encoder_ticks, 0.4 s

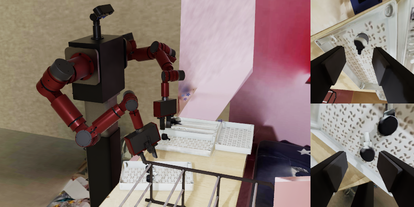R joints 136 -85 67 88 26 -112 -114, 442 -379 79, 24 15 -96, -56 -79 -26, 47. L joints -17 115 54 -45 26 -54 -26, 402 -24 81, 8 -19 -98, 35 93 -15, 43. Camera 938 -1681 851, -32 88 -34, 94 34 0
3595,1081,2812,3054,2344,775,747,47,1857,3360,2665,1535,2342,1433,1752,43

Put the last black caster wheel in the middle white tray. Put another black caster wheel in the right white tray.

3595,1081,2812,3054,2344,775,747,47,1804,3347,2718,1428,2265,1471,1881,41
